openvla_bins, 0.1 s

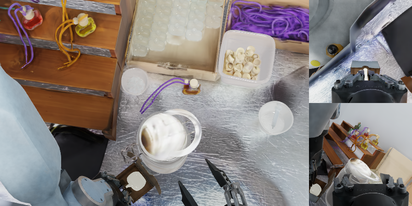R 72 129 806, -50 -76 42, 66 -65 -39, 68. L -58 182 961, 26 4 96, -64 -74 21, 9. Camera 1008, 0 -27 -96

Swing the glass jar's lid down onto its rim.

128 128 128 128 128 128 167 129 128 129 128 128 130 54
